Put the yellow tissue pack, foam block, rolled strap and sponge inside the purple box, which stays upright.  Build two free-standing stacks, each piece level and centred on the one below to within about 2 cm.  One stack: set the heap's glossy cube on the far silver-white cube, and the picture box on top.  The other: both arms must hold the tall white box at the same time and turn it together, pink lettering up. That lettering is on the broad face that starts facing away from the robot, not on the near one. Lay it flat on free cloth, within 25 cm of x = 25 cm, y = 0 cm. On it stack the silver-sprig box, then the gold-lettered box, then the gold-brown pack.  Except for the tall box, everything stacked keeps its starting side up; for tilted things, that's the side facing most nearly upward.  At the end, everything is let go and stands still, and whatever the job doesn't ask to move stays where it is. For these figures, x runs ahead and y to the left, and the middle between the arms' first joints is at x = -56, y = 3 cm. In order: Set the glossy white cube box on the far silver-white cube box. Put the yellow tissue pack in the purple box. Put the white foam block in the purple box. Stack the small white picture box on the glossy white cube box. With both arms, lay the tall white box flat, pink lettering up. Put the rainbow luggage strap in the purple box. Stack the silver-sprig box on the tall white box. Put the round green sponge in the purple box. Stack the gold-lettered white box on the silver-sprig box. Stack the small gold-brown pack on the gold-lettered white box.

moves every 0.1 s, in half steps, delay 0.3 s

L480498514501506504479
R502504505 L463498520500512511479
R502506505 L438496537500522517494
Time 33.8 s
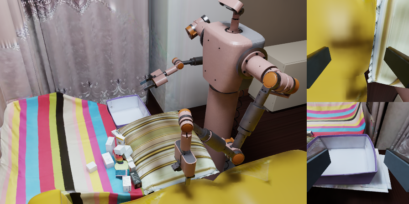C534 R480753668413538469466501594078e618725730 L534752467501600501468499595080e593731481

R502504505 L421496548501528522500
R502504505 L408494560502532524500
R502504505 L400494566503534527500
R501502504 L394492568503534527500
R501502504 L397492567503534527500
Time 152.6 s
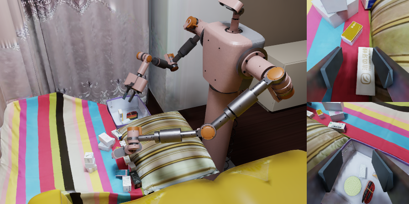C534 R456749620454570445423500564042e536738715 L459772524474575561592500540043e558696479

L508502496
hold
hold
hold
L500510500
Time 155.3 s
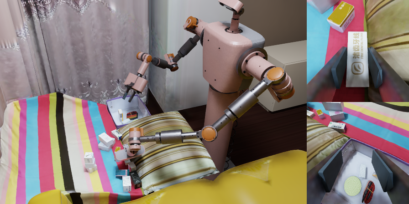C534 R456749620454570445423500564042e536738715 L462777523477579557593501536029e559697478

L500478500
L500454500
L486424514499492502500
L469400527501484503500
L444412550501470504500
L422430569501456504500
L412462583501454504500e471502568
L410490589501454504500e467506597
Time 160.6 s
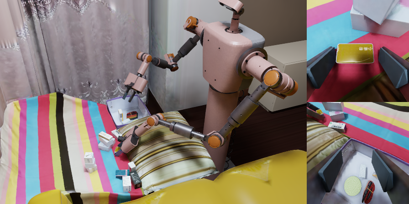C534 R456749620454570445423500564042e536738715 L450778537436577509515500599061e572721495

L500500500500500500492
L500500500500500500492
L500500500500500500492
L500500500500500500492
L500500500500500500492
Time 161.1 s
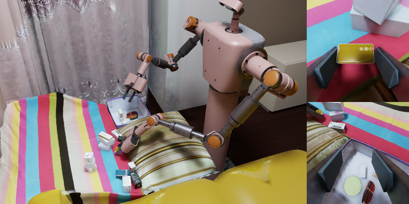C534 R456749620454570445423500564042e536738715 L450778537436577509515500599048e572721495

L500500500500500500495
L500500500500500500495
L500500500500500500506
hold
hold
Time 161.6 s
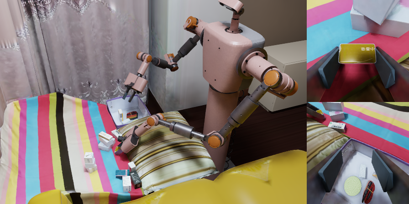C534 R456749620454570445423500564042e536738715 L450778537436577509515500599046e572721495

hold
L504480501
L509462503
L507432505
L507408505
L487394512500502500500
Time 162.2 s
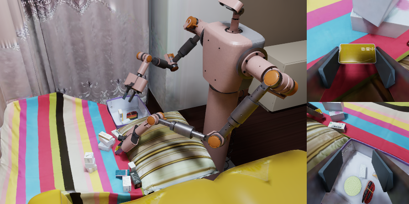C534 R456749620454570445423500564042e536738715 L450776537436577509515500599046e572721495

L467388522
L442432536500506500500
L422476550500510500500
L432500546502508501500
L445508535502506501500
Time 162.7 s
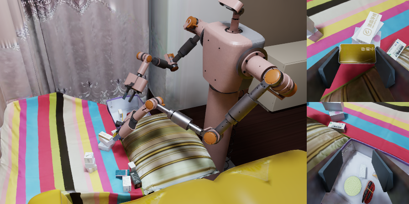C534 R456749620454570445423500564042e536738715 L444751542436576511518501598046e564712496

L468516523e475464521
L489524507e488482504
L497520503
L501522498
L500512500
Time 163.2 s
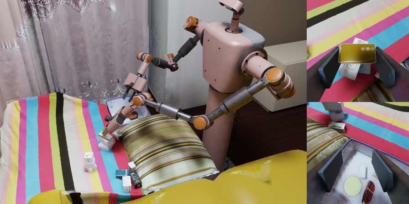C534 R456749620454570445423500564042e536738715 L433754550437576515523500597046e555702504

hold
hold
hold
hold
L502500501500500500516
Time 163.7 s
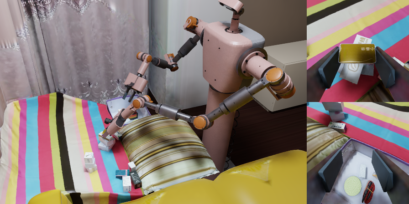C534 R456749620454570445423500564042e536738715 L433757549437576514522500598046e555701504

L500500500500500500516
L500500500500500500506
hold
hold
hold
L507478498
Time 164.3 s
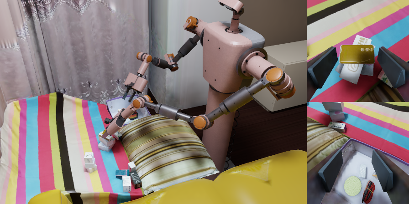C534 R456749620454570445423500564042e536738715 L433757549437576514522500598060e556702503

L513456498
L555446496
L595450490
L612458492
L614470490
L596478493
L577482494e544544490
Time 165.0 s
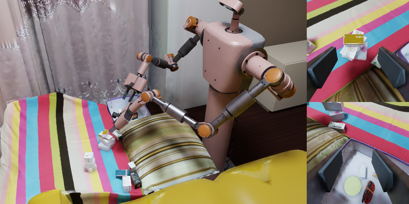C534 R456749620454570445423500564042e536738715 L450745548437576514522500598060e562709494

L553486496e533538508
L535494498
L516496502
L504498501
L500500500
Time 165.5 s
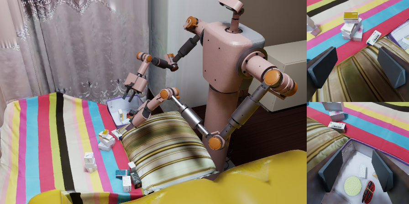C534 R456749620454570445423500564042e536738715 L468741547437577515523500597060e571718488

hold
hold
hold
hold
hold
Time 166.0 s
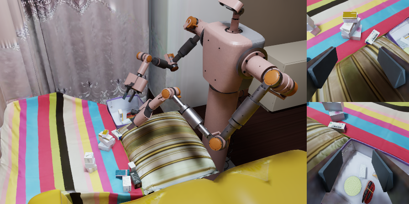C534 R456749620454570445423500564042e536738715 L468741547437576515523500597060e572719488

hold
hold
hold
hold
hold
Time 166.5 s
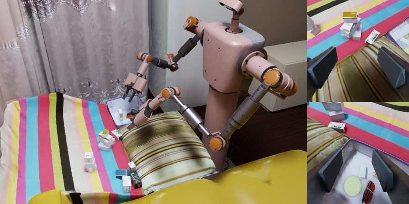C534 R456749620454570445423500564042e536738715 L468741547437576515523500597060e572719488

hold
hold
hold
hold
hold
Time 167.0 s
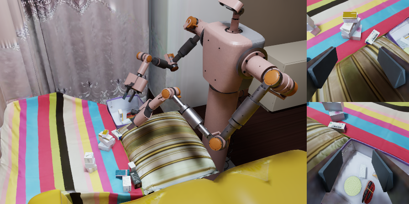C534 R456749620454570445423500564042e536738715 L468741547437576515523500597060e572719488

done
